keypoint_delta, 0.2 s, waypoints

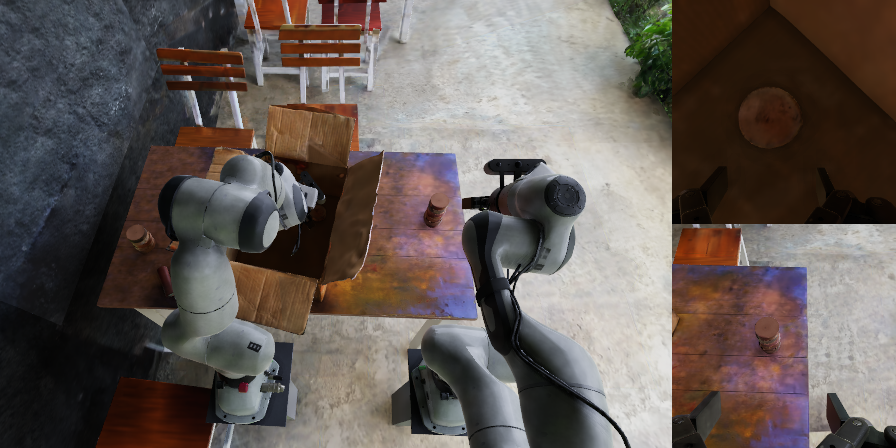R 383 843 527, 3 87 50, 100 -3 -2, 87. L -106 1200 697, 20 97 14, 55 1 -83, 76. Camera 1242, 0 87 49, 100 0 0

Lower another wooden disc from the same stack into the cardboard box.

L502516508479498532523500466
